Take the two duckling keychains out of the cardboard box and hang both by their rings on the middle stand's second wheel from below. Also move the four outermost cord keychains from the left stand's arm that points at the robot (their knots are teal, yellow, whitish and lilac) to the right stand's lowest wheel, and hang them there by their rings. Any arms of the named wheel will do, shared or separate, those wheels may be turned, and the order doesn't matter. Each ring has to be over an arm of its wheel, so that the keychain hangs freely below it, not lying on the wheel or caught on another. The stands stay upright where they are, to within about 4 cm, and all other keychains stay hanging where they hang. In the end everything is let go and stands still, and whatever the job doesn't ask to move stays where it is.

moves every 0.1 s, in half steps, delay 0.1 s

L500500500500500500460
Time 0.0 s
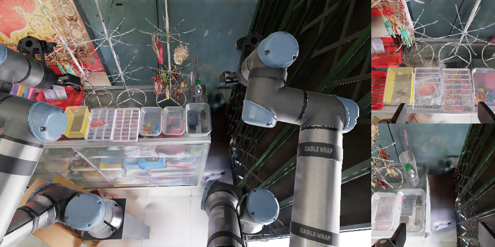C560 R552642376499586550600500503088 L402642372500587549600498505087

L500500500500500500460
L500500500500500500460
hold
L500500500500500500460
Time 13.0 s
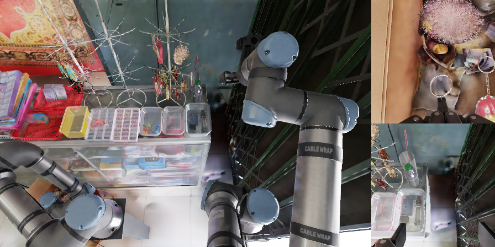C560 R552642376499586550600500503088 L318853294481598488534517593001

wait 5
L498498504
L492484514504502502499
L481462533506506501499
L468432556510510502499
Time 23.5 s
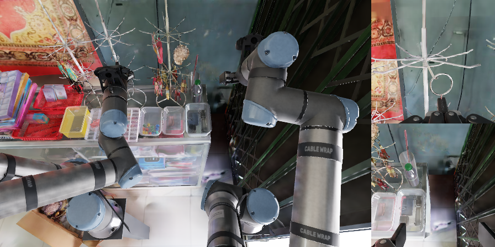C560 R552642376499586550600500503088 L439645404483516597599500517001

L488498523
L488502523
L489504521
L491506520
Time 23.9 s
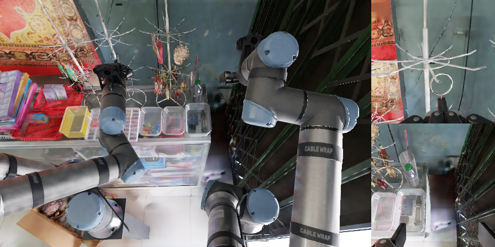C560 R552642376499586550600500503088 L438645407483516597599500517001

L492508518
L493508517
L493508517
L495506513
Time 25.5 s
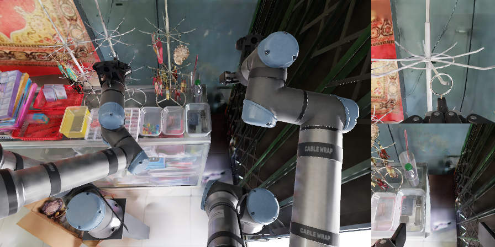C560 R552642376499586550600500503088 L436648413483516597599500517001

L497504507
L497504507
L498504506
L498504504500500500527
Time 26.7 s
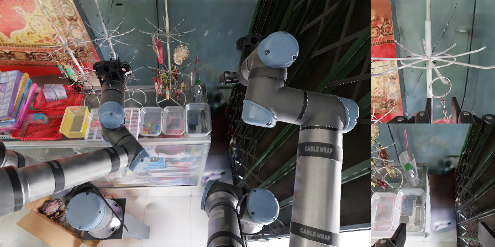C560 R552642376499586550600500503088 L435648414483516597598500517027

hold
hold
hold
hold
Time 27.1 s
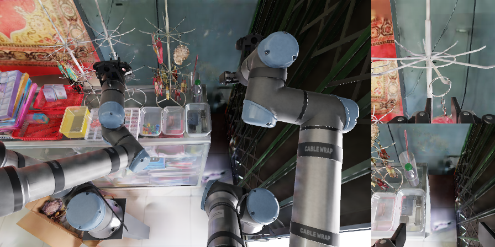C560 R552642376499586550600500503088 L435649414483516597599500517027

hold
hold
hold
hold
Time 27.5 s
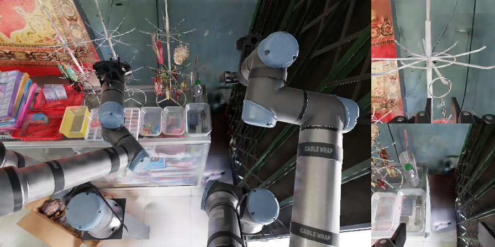C560 R552642376499586550600500503088 L435648414483516597599500517027

hold
L501500498498504499500
L500500489494512499500
L500504474487524501500
L498510454479538504500
L498522428472550503500
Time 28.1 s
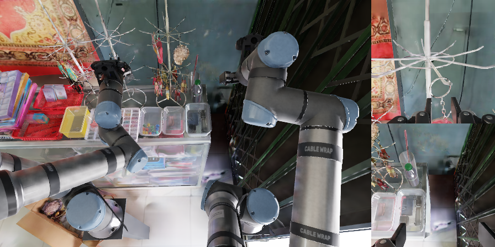C560 R552642376499586550600500503088 L435648412489519598599501511027

L500532404468556504500
L502542388467558501500
L505546387470554500500
L505542402477542499500
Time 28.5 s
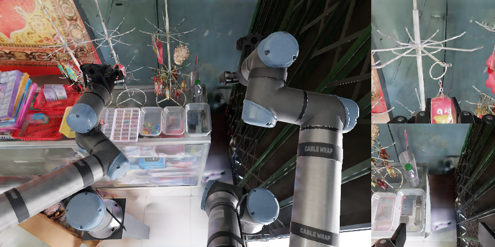C560 R552642376499586550600500503088 L435651401511531594599502488027

L504532430483528499500
L503522458492516499500
L501514477496508500500
L500508489
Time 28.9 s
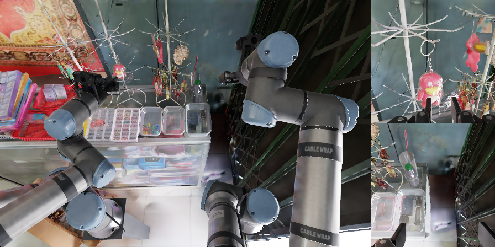C560 R552642376499586550600500503088 L436655393522537590597500477027

L501506494
L501504498
L501504498
L501504498
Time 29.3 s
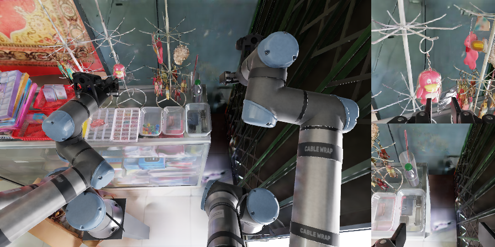C560 R552642376499586550600500503088 L435655393522537590597500476027

L501504498
L501504498
L500504500
L500504500
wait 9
L496504500
L477516503495496502500
L449534508489488506500
L413558511483480510500
L376582510475472513500
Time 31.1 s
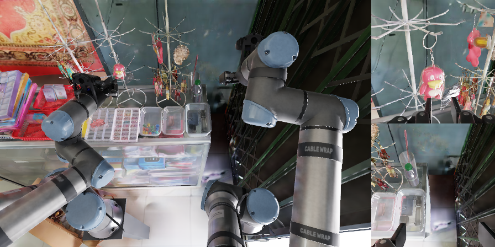C560 R552642376499586550600500503088 L433657393520539590597501478027

L338604503465464516500
L302626490459458515500
L274646469451450514500
L318616468461460510500
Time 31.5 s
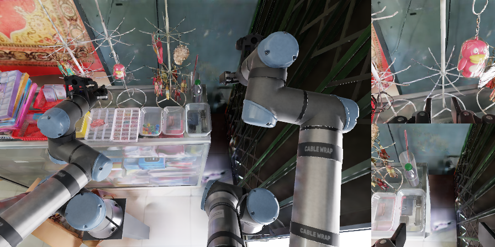C560 R552642376499586550600500503088 L415669394505551586599505491027

L303626447456456505500
L291638419452452501500
L333612429459462500500
L315626397454454496500
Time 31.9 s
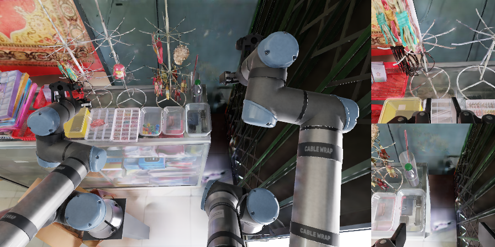C560 R552642376499586550600500503088 L387687387486568572599508511027

L309636366450450490500
L349608386461458490500
L342618355456452486500
L347624328455448479500
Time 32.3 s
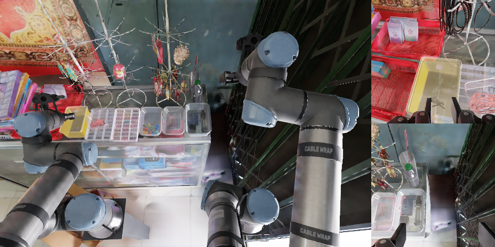C560 R552642376499586550600500503088 L369700375477579557596509526027

L383598357464458482500
L387606332462454477500
L400604316463450474500
L411608297463446469500
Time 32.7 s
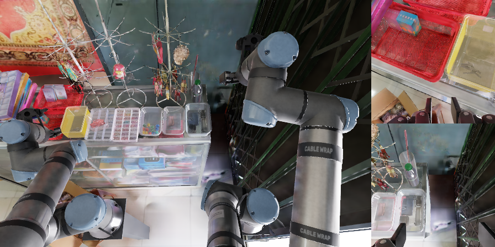C560 R552642376499586550600500503088 L351715354475590535589507545027

L427606288465446465500
L447596297469448465500
L467582318475454467500
L483564351479462472500
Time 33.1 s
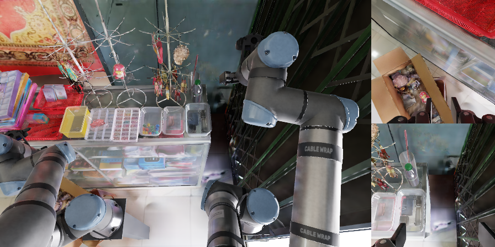C560 R552642376499586550600500503088 L342727330482597517578503563027

L492546392485472478500
L497528431491482485500
L499516461495490491500
L500506480498494495500
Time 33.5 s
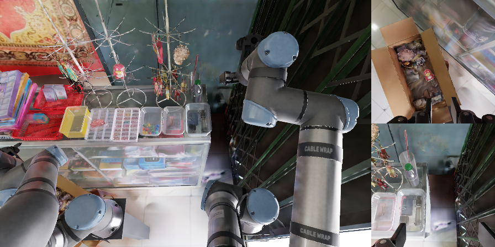C560 R552642376499586550600500503088 L341733317489599510571501571027

L499502493
hold
hold
hold
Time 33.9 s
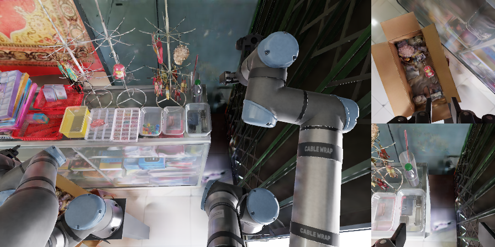C560 R552642376499586550600500503088 L341733316490599509570500572027

hold
L497498503
L490502509
L480510516503496499500
L469520528503494499500
L454534537503490497500
L439548546504488495500
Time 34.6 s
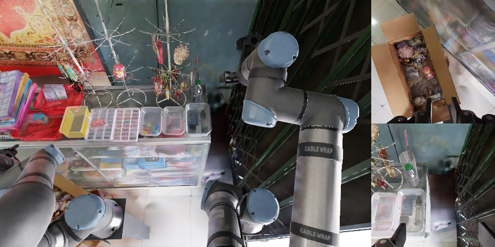C560 R552642376499586550600500503088 L339734318491599510569500573027

L427566554505486493500
L415586557505484493500
L406608558506482492500
L400632557506482492500
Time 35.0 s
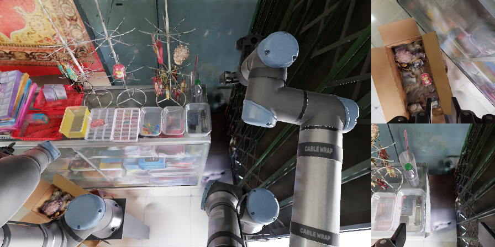C560 R552642376499586550600500503088 L331741324492599511565497576027

L396656549508480491500
L398682541508478491500
L402704530508478491500
L411726514508476491500
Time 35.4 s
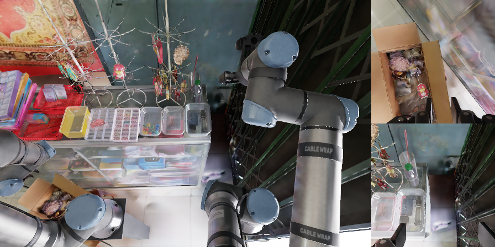C560 R552642376499586550600500503088 L318759330495599513558492581027

L424744500508476491500
L442758484508476491500
L462700482508482492500
L478706469508482492500
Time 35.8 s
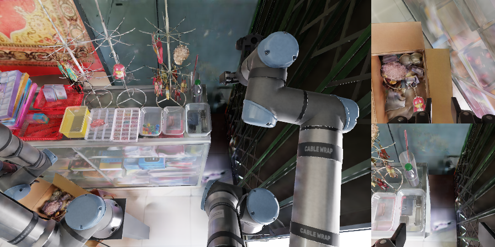C560 R552642376499586550600500503088 L308787331498599516549487586027

L494710458508482492500
L508726447508480492500
L523736436508480492500
L540732428508480492500
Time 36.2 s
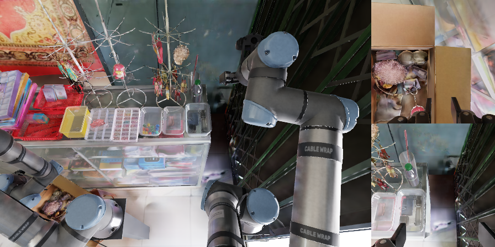C560 R552642376499586550600500503088 L307816326500598520541482590027

L552720424507482494500
L561700424507484494500
L565674430506486496500
L563646438506488496500
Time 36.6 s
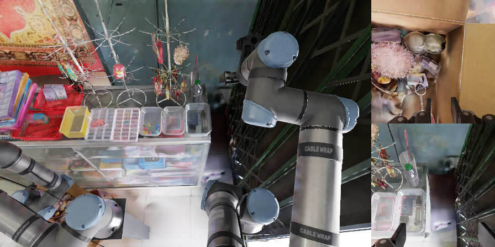C560 R552642376499586550600500503088 L312842317501597523533478592027

L557614448503490497500
L544582462503492497500
L530552476
L517530486
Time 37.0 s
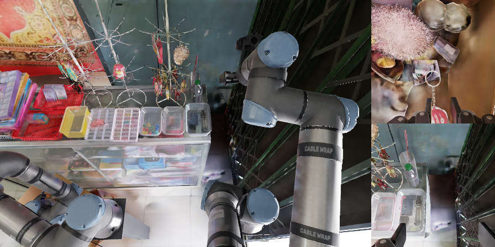C560 R552642376499586550600500503088 L319855311501597524529476593027

L509514493
L503506497
hold
hold
